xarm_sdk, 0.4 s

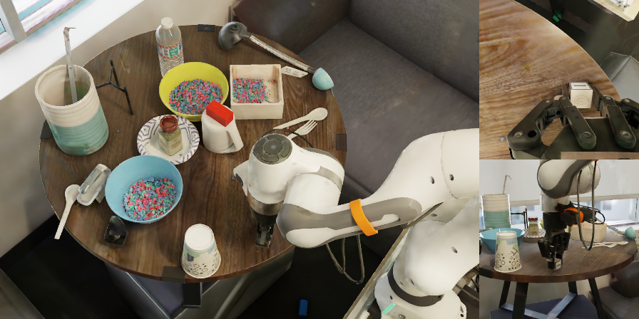R 314 166 19, 0 0 -100, -45 89 0, 39. Camera -8 696 1284, 33 -43 -84, -79 -61 1
arm.set_servo_cartesian([314.1, 166.3, 19.4, 179.8, -0.2, -153.3])
arm.set_gripper_position(372)

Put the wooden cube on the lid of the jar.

arm.set_servo_cartesian([314.4, 167.2, 21.4, 180.0, -0.5, -153.3])
arm.set_gripper_position(0)
